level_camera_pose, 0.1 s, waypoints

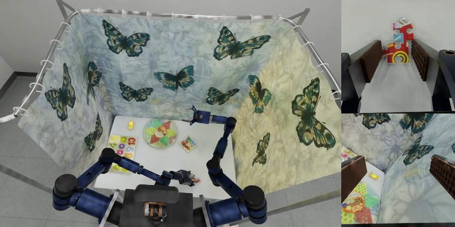R 102 1065 728, -99 1 17, 12 -66 74, 75. L 188 1368 378, 57 81 14, 23 1 -97, 38. Camera 1390, 1 82 57, 100 -2 0
R525766432401501517512434574075 L547842344557581514523501403038

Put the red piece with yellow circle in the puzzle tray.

R525766432401502516511434575075 L547843344557581514522501403039
